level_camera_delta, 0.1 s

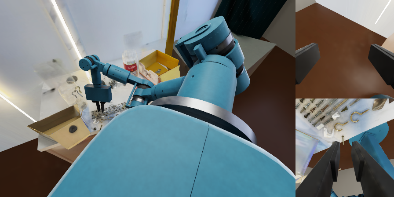R -284 732 445, -4 90 -43, 99 -3 -16, 17. L -664 797 -206, -67 67 32, 45 3 89, 72. Base. Head -63 54. Camera 841, 0 81 58, 100 0 0

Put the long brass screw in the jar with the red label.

R487529464496493504501 L500500500500500500500 B500500500 E501500
